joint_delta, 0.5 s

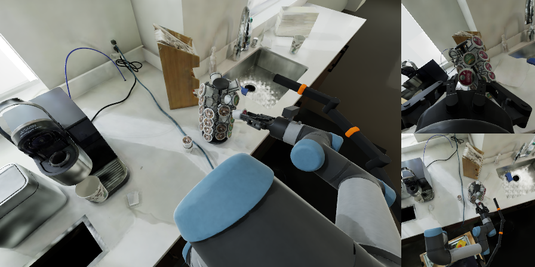R joints -282 -86 120 -98 -16 -88, 274 -483 274, 97 -9 -25, -20 -86 -47, 46. Camera 151 1 817, 33 -47 -82, -81 -58 0

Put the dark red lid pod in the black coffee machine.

R487420525597494459460
